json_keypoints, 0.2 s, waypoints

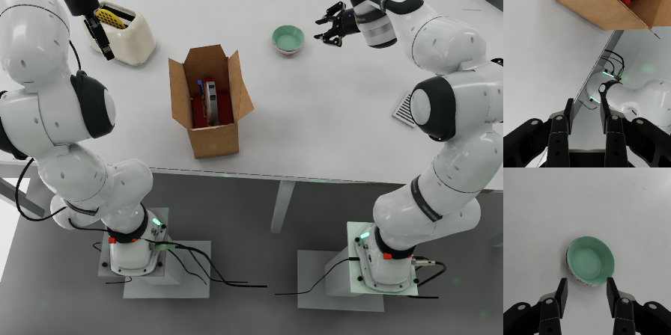R 637 -157 161, 32 68 -66, 92 -5 40, 46. L 367 443 307, -43 -28 -86, -70 -49 51, 34. Camera -313 19 1129, 41 2 -91, 6 -100 1
{"right": {"points": [598.2, -238.2, 239.8, 606.8, -154.8, 147.8, 667.3, -158.3, 174.1]}, "left": {"points": [418.7, 476.8, 410.2, 348.1, 430.2, 321.0, 385.7, 456.5, 293.5]}}

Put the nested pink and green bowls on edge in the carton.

{"right": {"points": [607.6, -229.7, 183.6, 602.5, -144.9, 92.7, 664.2, -142.2, 115.5]}, "left": {"points": [418.7, 477.0, 410.2, 348.0, 430.2, 321.1, 385.8, 456.7, 293.4]}}
